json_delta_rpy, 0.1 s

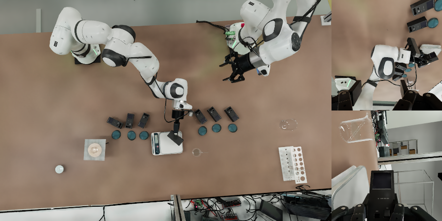R 598 26 100, 98 -17 -12, 10 -10 99, 41. L 295 269 410, 9 -61 -79, 99 15 0, 68. Camera 584 -39 1525, -11 1 -99, 7 100 0

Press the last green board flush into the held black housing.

{"right": {"position": {"x": -0.2, "y": -0.2, "z": -0.7}, "grip": 0.01}}
